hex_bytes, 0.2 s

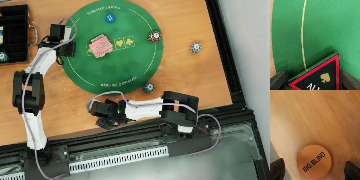R -131 1383 247, -39 91 13, 36 2 93, 67. L -310 1401 564, 6 92 39, 99 0 -15, 57. Camera 1417, 0 97 25, 100 0 0

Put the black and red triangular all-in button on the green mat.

7E37FB8397FE7F27FF3F08008008008008008007AC
